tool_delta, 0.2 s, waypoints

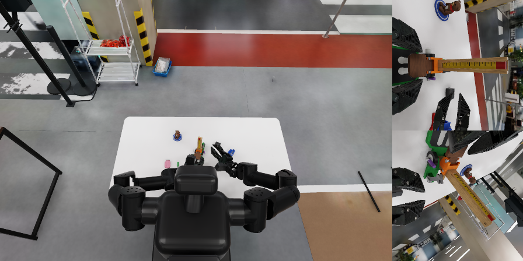R 124 1296 706, -52 20 83, 42 -78 45, 17. L 17 1324 645, 28 48 83, 95 0 -31, 55. Camera 1384, 1 84 54, 100 -1 0

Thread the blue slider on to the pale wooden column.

R497502498500500500532 L500499495500500500501
